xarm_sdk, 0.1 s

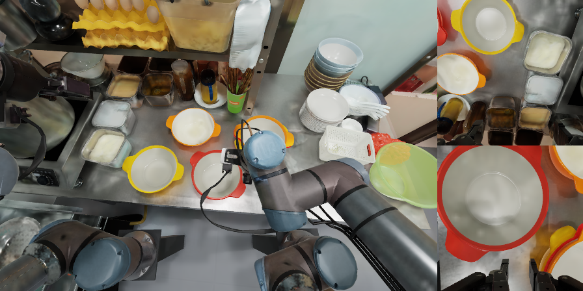R 288 -103 164, 24 -5 -97, 96 -14 24, 28. L 380 362 426, 48 -1 -88, 0 100 -1, 87. Camera 74 3 769, 44 -1 -90, -1 -100 0
right.set_servo_cartesian([287.9, -102.7, 164.2, 166.1, 0.6, 81.4])
right.set_gripper_position(272)
left.set_servo_cartesian([380.3, 362.0, 426.0, -179.3, 28.8, -179.6])
left.set_gripper_position(844)

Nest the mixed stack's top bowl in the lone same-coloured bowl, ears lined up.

right.set_servo_cartesian([357.7, -169.6, 175.5, 173.0, 0.2, 79.6])
right.set_gripper_position(275)
